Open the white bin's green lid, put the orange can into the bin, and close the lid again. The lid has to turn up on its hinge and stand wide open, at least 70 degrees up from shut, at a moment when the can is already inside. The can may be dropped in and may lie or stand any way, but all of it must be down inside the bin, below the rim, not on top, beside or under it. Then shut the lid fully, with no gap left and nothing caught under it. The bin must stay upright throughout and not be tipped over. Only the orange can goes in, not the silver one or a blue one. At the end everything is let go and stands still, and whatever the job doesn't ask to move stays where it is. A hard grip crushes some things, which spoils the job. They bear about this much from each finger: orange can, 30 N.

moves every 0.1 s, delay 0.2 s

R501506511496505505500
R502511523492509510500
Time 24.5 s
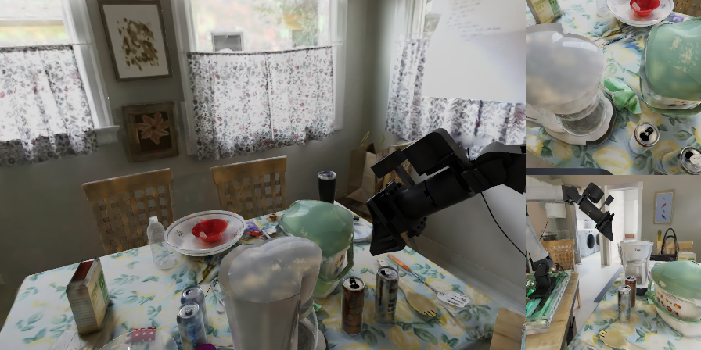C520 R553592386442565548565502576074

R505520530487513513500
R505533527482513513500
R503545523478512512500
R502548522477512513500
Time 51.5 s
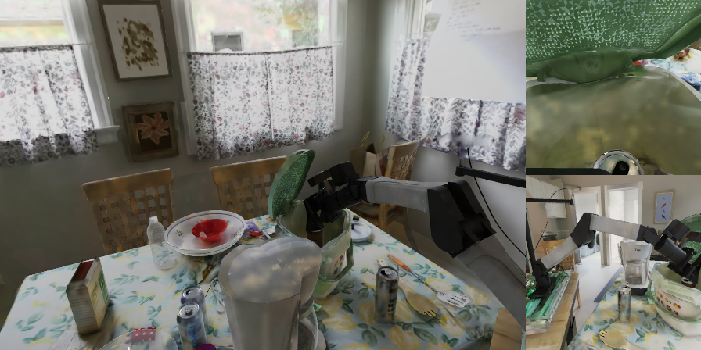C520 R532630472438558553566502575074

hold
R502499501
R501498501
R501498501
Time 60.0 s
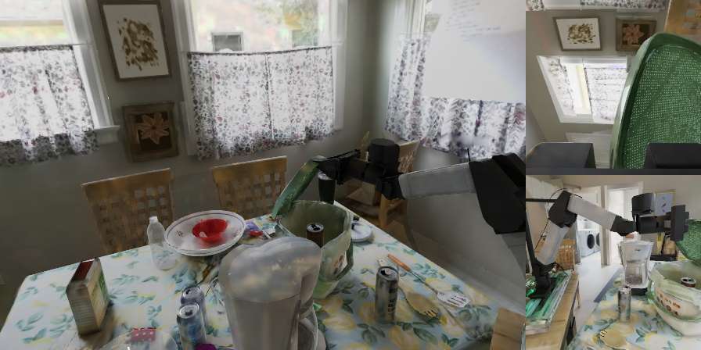C520 R533574466432494573495600504014

R521507483495498493507
R519503482498498494513
R519508480498498493515
R516510482498498494507
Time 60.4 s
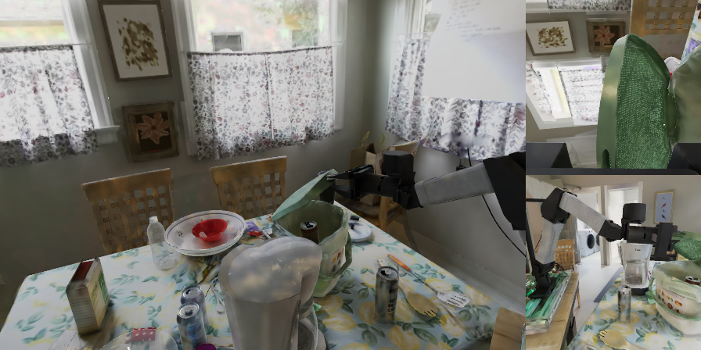C520 R541586461432508573502600491032

R518511485499499494512
R519511485499499494514
R517508485500499495507
R514512487499498494512
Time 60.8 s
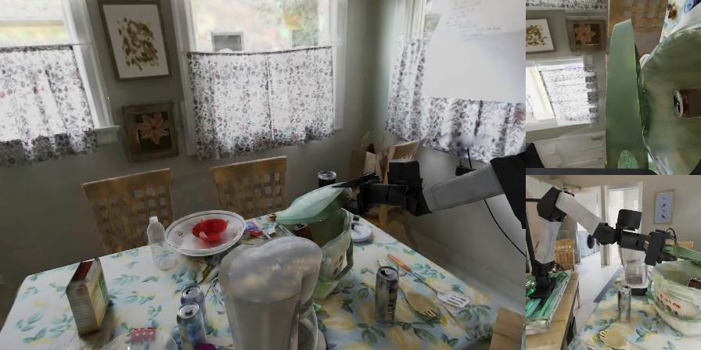C520 R545596455432519571509598482055

R512517488498498494513
R509509491500499495506
R508512494500499496500
R507517497500499496500
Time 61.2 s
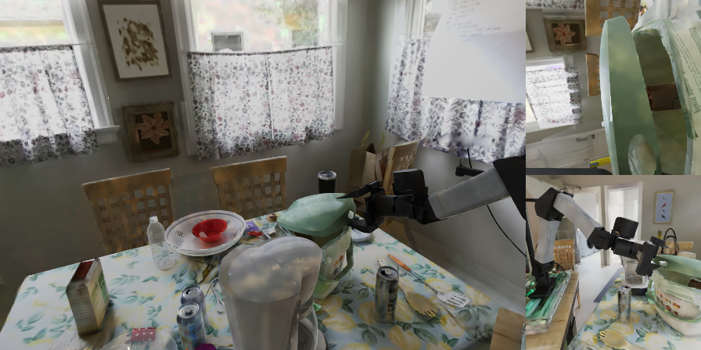C520 R549606451433529569516596475073

R506512498501499497500
R505518501500500497500
R503523504500500496500
R502522505499500497500
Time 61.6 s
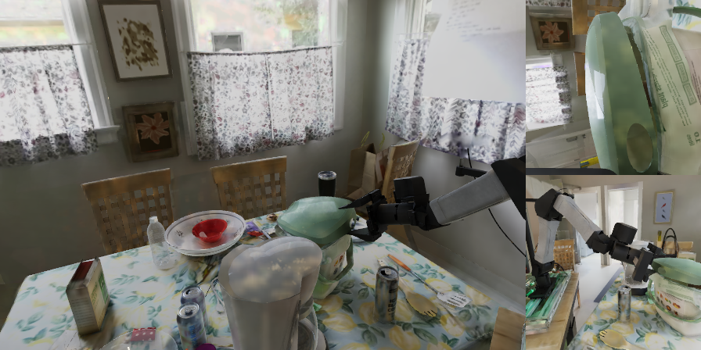C520 R550612449434533567520594473072

R501527506498500496500
R500525506499500497500
R500522506500500497500
R500520506500501497500
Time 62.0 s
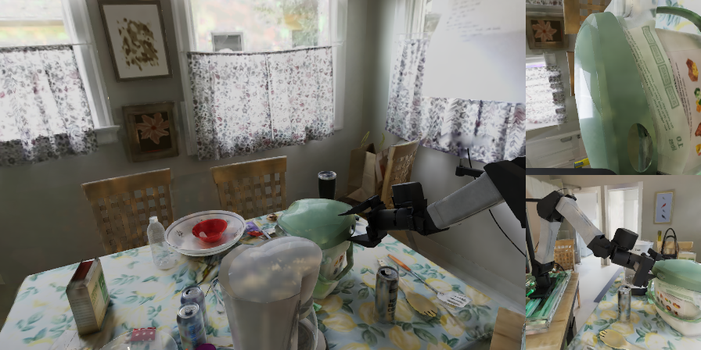C520 R550618449434536566523593471072

R501517505
R502515505500501498500
R502515504
R502513504
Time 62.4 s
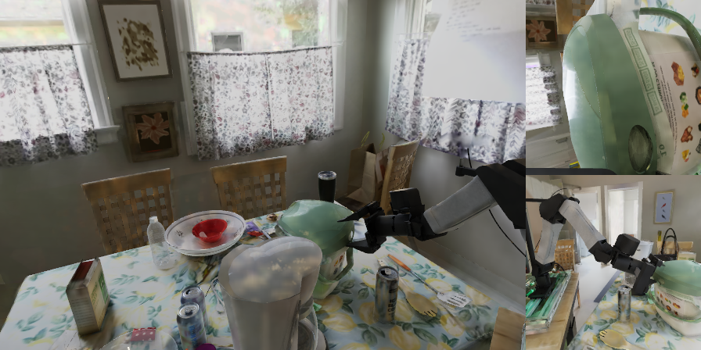C520 R550623450435538566524592470072

R505510502499501497500
R507508501498501496500
R508507500498501495500
R506503501499500496500
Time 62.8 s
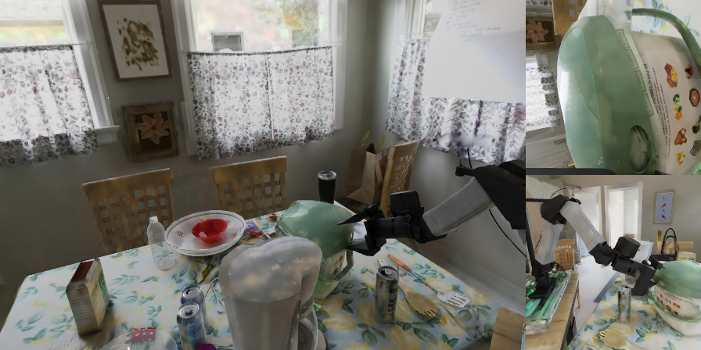C520 R550626449435539565525592469072

R505499503
R504495504
R504494505
R504494505
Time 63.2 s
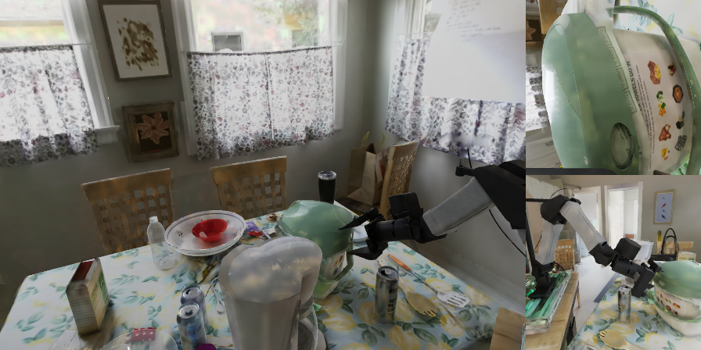C520 R550628448436544563528590466072

R504494505
R503493505
R502492505
R501492504
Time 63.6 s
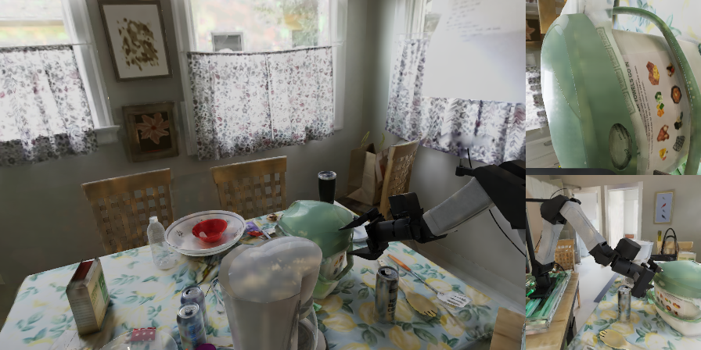C520 R551629448437544563529590466072

R500492504
R500492504
R499492504
R499493503
R499495502
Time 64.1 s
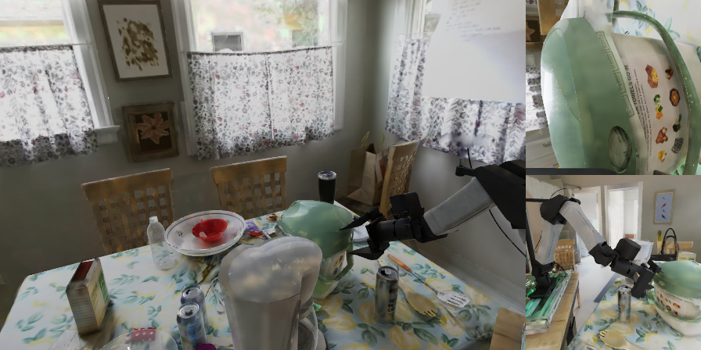C520 R552629449437544564529590466072

R500497500
R500497500
R500497500
R500497500
R500497500
hold
